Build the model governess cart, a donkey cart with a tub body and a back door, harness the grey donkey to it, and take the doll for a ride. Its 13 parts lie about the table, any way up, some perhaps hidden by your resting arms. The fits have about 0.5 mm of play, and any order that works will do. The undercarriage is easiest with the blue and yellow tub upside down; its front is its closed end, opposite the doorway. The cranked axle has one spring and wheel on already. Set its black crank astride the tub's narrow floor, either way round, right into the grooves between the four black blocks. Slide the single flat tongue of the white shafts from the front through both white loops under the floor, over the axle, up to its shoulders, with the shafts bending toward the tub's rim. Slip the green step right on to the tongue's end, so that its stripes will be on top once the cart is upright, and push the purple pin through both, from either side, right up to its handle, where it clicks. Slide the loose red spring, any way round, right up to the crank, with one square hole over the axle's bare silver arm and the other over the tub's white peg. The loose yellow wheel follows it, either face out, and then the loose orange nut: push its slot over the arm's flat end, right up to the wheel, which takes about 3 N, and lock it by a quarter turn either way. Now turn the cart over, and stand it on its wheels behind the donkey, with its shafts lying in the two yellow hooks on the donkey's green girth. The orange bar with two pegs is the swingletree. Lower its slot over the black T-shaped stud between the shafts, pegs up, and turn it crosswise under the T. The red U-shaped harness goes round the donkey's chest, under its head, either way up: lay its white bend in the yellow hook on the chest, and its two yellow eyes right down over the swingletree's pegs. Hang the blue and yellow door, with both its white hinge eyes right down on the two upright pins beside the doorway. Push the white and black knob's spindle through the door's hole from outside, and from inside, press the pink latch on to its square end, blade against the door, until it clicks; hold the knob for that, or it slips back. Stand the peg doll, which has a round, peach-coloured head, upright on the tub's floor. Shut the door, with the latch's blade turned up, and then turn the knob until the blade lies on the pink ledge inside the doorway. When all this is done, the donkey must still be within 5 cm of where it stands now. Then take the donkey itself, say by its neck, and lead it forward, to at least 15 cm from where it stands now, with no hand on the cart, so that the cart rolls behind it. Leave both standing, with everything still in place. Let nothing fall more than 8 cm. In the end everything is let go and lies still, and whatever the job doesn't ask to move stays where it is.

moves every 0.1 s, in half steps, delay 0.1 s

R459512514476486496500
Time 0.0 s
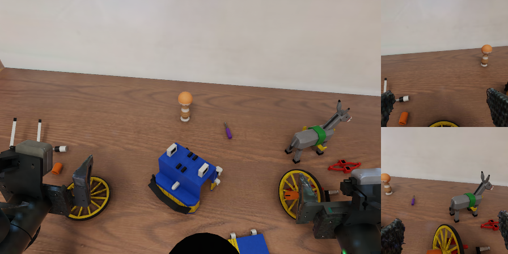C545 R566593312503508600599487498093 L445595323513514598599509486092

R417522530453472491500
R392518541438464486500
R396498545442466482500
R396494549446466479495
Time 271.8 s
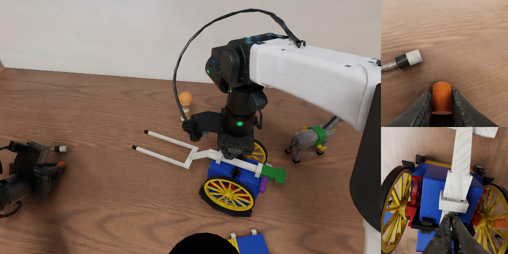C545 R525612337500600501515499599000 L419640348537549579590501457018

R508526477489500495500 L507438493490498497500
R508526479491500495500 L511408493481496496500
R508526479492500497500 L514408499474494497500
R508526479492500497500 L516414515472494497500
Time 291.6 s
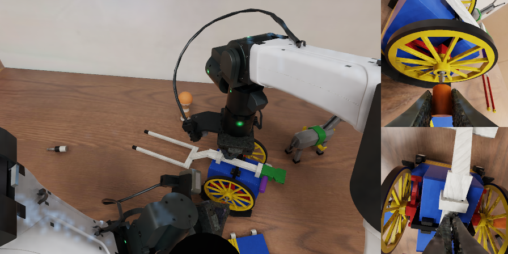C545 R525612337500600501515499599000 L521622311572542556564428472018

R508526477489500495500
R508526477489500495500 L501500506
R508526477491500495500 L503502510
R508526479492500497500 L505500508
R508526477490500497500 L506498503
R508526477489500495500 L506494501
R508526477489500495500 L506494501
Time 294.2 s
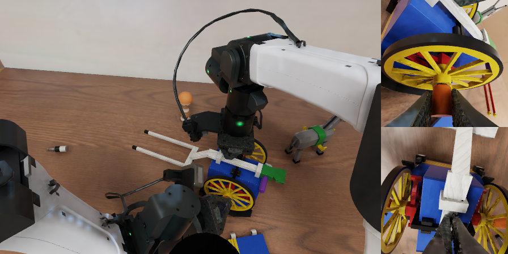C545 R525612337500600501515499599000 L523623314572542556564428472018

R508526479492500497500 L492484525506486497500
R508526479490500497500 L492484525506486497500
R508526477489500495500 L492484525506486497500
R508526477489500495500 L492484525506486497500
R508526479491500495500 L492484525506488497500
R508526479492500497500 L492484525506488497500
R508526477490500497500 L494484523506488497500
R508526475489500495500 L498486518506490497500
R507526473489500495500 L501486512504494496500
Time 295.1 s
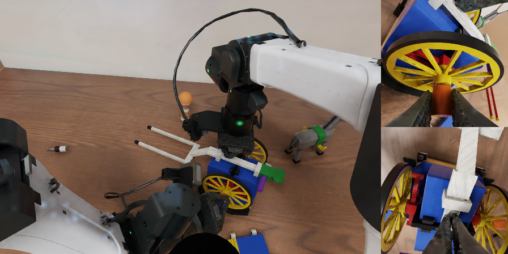C545 R526612338501600502515498599000 L522622315570542558565429473018

R507526473487500495500 L503486508
R507526473488500497500 L507486505
R505526471488500497500 L506488503
R505526471488500497500 L506488501
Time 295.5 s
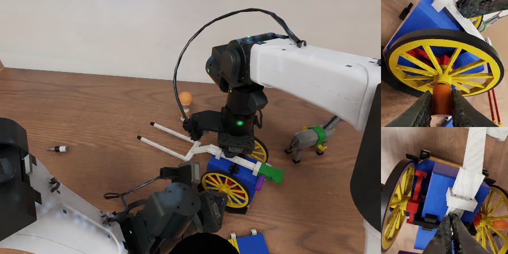C545 R526612338501600502515497599000 L521622317568542560566429474018

R505528471488500497500 L506490501
R505528471488498497500 L506490501
R505528469486500497500 L506490501
R503528468486500497500 L504494500
R503530468486500497500 L502496500
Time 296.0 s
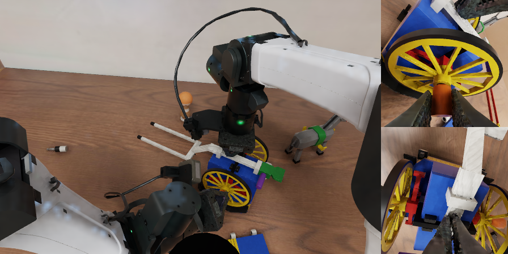C545 R526611339501600504515496599000 L521622317568541561565429474018

R503530468486500497500 L502496498
R503530466484500498500 L502496498
R503530466484500498500
R503530466484500498500
R503530466484500498500 L500500496500506500500
R503530466484500498500 L500502496498508500500
R501530466484500498500 L497506494498514500500
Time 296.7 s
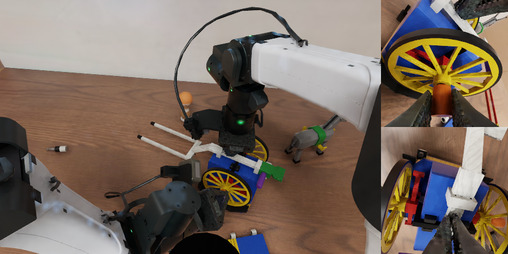C545 R526611339502600504515496599000 L522621317569540560564428474018

R501530466484500498500 L495510492498518502500
R500530464484498500500 L493514491498520504500
R500532462482498500500 L489522487497522508500
R500534462482498500500 L486524485497522508500
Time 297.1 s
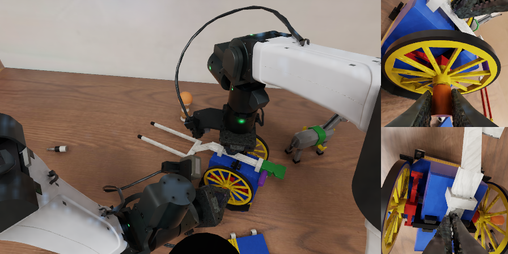C545 R527611339502600505515495599000 L522620318573539556561426472018

R498532462482498500500 L484526483497520508500
R498534462482498500500 L486526481497516508500
R498534462482498500500 L486526481499512510500
R498534462482498500500 L486526481499508510500
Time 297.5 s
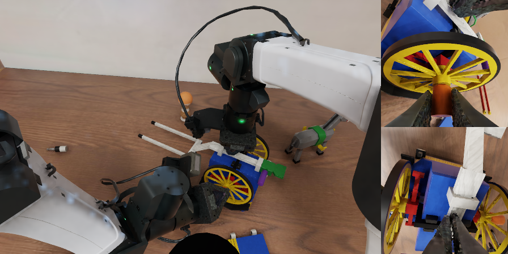C545 R527611339502600505515495599000 L522620318577539550559426468018

R498532462482498500500 L486526481499508508500
R498532460482498500500 L486526481497506508500
R498534460482498500500 L486526481497506508500
R498534462482498500500 L488526481497506508500
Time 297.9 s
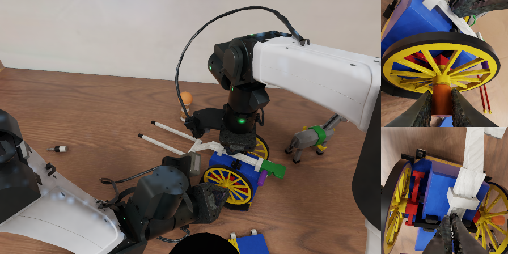C545 R527611339502600505515495599000 L522620318577539550559426467018

R498532462482498498500 L488524481497506508500
R500532464484498498500 L492520483495506507500
R503528472487500495500 L497514486494504505500
R506526477489500495500 L501508490496504502500
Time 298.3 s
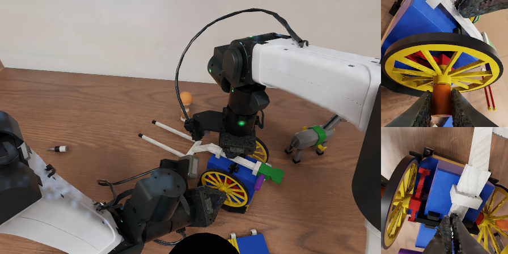C545 R526612338501600502515498599000 L520622318576541550561428466018

R506526477489500495500 L501506490
R506526477489500495500 L501506490
R506526477489500495500 L501506490
R506526477489500495500 L499506492
R506526477489500495500 L501506492
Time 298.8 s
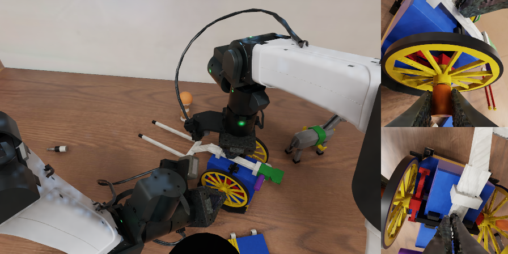C545 R526612337501600502515498599000 L520622317576542549561428466018

R506526477489500495500 L501506494
R506526477489500495500 L501506494
R506526477489500495500 L499506494
R506526477489500495500 L499506494
R506526477489500495500 L500504496
R506526477489500495500 L500504498
R506526477489500495500
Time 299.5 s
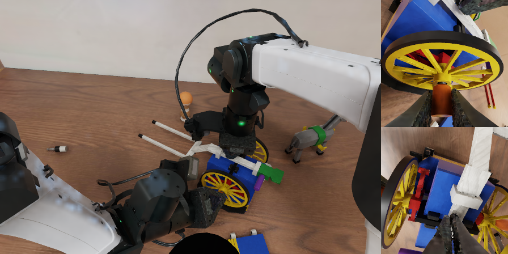C545 R526612337501600502515498599000 L520623317577542549561428466018

R506526477489500495500
R506526477489500495500
R506526477489500495500
R506526477489500495500
R506526477489500495500 L500500502500502500500
R506526477489500495500 L500498504
R506526477489500495500 L502496504500506500500
R506526477489500495500 L504494504502508500500
R506526477489500495500 L505494506502508500500
R506526477489500495500 L505494506504506500500
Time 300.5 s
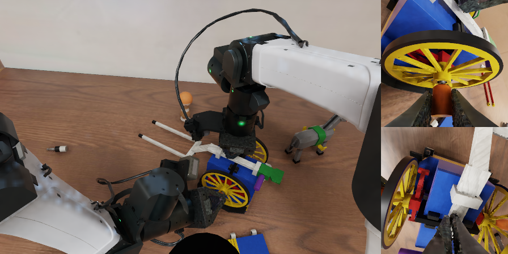C545 R526612337501600502515498599000 L520623317578542547560428466018

R506526477489500495500 L505494506
R506526477489500495500 L505496506
R506526477489500495500 L505494506
R506526477489500495500 L505496506
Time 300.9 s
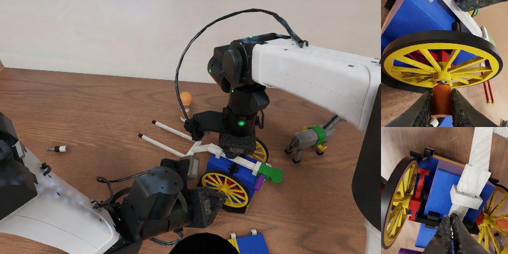C545 R526612337501600502515498599000 L520623316579542545559428464018

R506526477489500495500 L505496506
R506526477489500495500 L505496506
R506526477489500495500 L505496506
R506526477489500495500 L505496506
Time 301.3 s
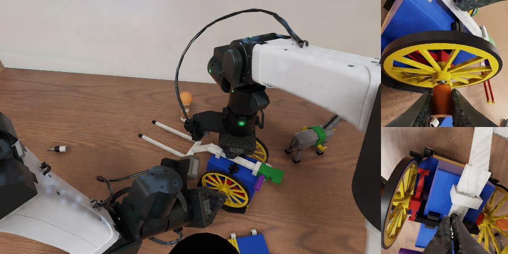C545 R526612337501600502515498599000 L520623317579542545559428463018

R506526477489500495500 L505496506
R506526477489500495500 L504496504
R506526477489500495500 L502496504
R506526477489500495500 L502496504
R506526477489500495500 L502496502
R506526477489500495500
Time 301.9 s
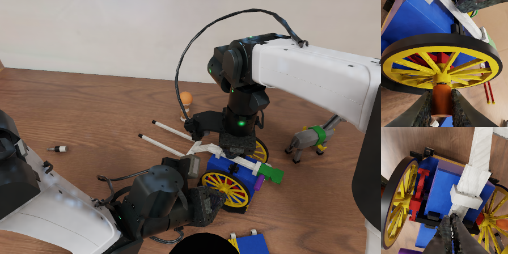C545 R526612337501600502515498599000 L520623317579542545559428463018

R506526477489500495500
R506526477489500495500
R506526477489500495500
R506526477489500495500 L502498498505500510500
R506526477489500495500 L504498498510500519500
R506526477489500495500 L502496498522498536500
R504526478490500497500 L500496496533498551500
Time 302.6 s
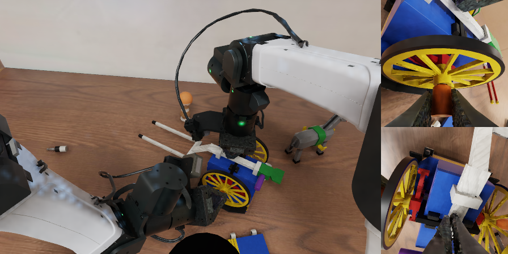C545 R526612338501600502515498599000 L521623317577545545562430463018

R504526478490500497500 L498496496545498564500
R504526478490500497500 L496496498550500573500
R504526478490500497500 L496498498554502581500
R502526478490500497500 L496498498557502585500
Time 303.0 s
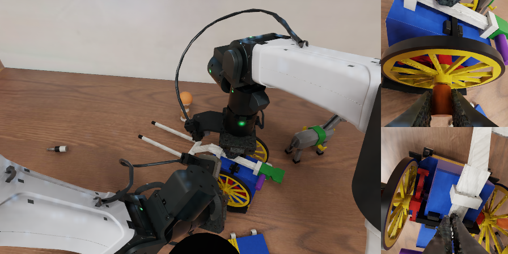C545 R527612338501600502515498599000 L521623317557560556582466453018

R504526478490500497500 L494500499557502587500
R504526478490500497500 L494500499557502589500
R502526478490500497500 L494500497555502585500
R502526478490500497500 L494500497552502581500
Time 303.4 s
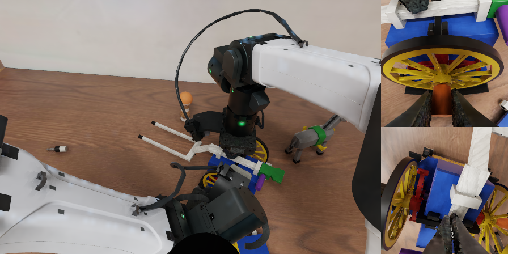C545 R527612338501600502515498599000 L521623317529562573584519450018

R504526478490500497500 L494500497546502574500
R502526478490500497500 L494500497541502566500
R502526478490500497500 L494500497531502553500
R502526478490500497500 L494500497526502542500
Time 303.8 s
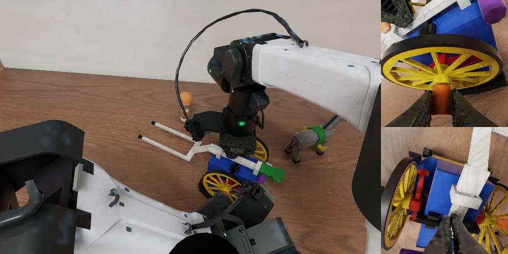C545 R527612338501600502515498599000 L521623317509551585569559458018

R502526478490500497500 L494500497517500526500
R502526478490500497500 L494500497510500517500
R502526478490500497500 L494500497507500509500
R502526478490500497500 L494500497505500508500
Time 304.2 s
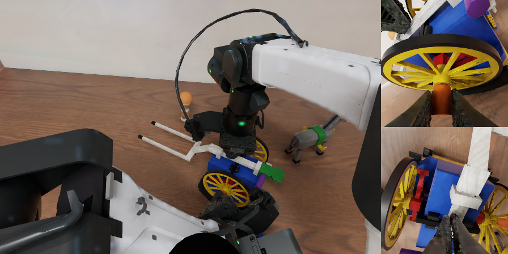C545 R527612338501600502515498599000 L521623317504546589561569461018

R502526478490500497500 L494500497505500506500
R504526478490500497500 L494500497505500506500
R502526478490500497500 L494500497505500506500
R502526478490500497500 L494500497504500504500
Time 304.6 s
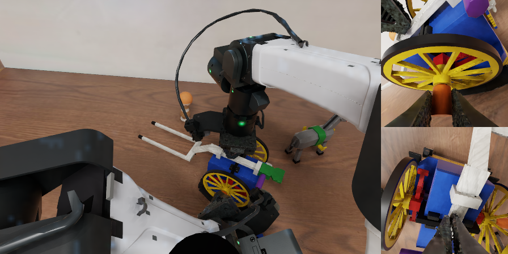C545 R527612338501600502515498599000 L521623317504546589560570461018

R502526478490500497500 L496502496
R502526478490500497500 L496502496
R504526478490500497500 L496502496
R502526478490500497500 L496502498
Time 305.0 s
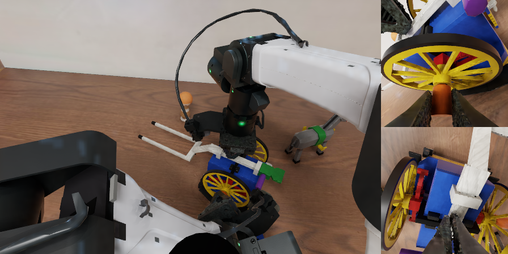C545 R527612338501600502515498599000 L521623317503544590559571463018

R502526478490500497500 L496502498
R502526478490500497500 L496502498
R502526478490500497500 L496502498
R502526478490500497500 L496502498
R502526478490500497500 L496502498
R502526478490500497500 L496502498
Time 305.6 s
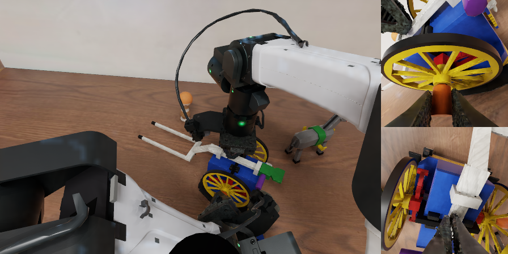C545 R527612337501600502515498599000 L521623317503544590559571463018

R502526478490500497500 L496502498
R502526480490500497500 L496502498
R504526480490500497500
R504526480490500497500
R502526480492500497500
R503512486494500497500 L498502500498500500514
R501498492496500498500 L498502500498500500512
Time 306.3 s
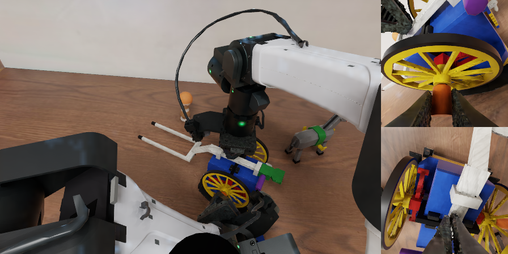C545 R527612337501600501515499599000 L520623317503544590559572463020

R502480498500500498500 L500500502498500500507
R499464506504500500500 L502498504
R511436513511510505500 L503492494
R529416509515520511500 L502486484
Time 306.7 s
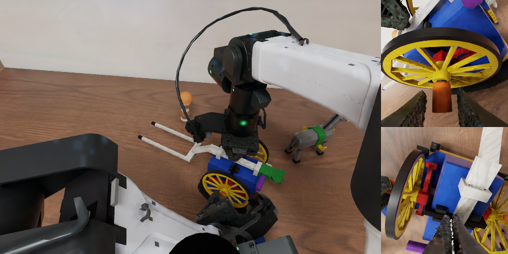C545 R528610335503600497515502599000 L520623316503544590557573463030

R568408497520542516500 L508452479501498492500
R596396492528562523500 L516416478503498486500
R612394479531572525500 L522370502504496478529
R614406471527574525500 L526344521503496474529
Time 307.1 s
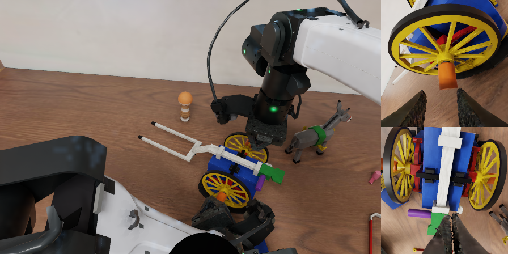C545 R541599334498600504536497593000 L517620313499546589550577461037

R609416469525572526500 L520348540489506489530
R607420469525570526500 L513364551473518511518
R607418467527568525500 L509410547462526524508
R607418465528568523500 L515448533456532526500
